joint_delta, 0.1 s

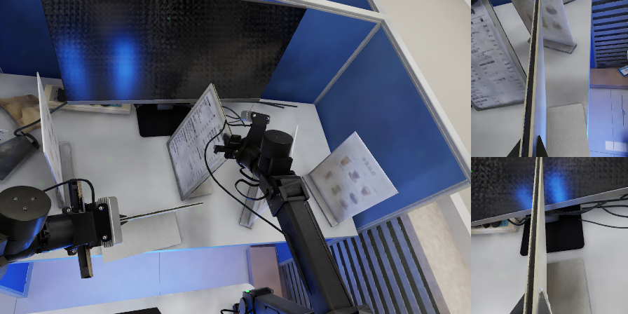R joints 4 72 64 -18 -15 13, 406 -239 276, 83 30 -48, 15 -93 -32, 5. L joints -47 61 58 -26 20 33, 200 15 286, 29 -83 -47, -94 -16 -30, 5. Camera 10 -7 878, 46 -33 -82, -15 -94 30

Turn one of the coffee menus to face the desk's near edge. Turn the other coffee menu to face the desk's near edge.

R469512562479358430495 L384467507542259378495
